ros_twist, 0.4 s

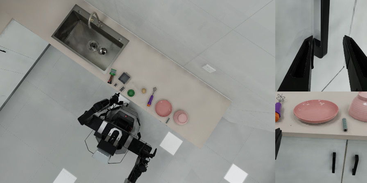R 119 -334 171, 100 1 2, 1 -100 -3, 93. L 379 187 -109, 64 -6 -77, -76 8 -64, 27. Camera 422 -28 1478, 5 3 -100, 49 -87 0

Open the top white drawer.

right_twist: {linear: {x: 0.000, y: 0.000, z: 0.000}, angular: {x: 0.00, y: 0.00, z: 0.00}}
right_gripper: {position: 0.093}
left_twist: {linear: {x: 0.032, y: 0.001, z: -0.034}, angular: {x: 0.00, y: 0.00, z: 0.00}}
left_gripper: {position: 0.026}
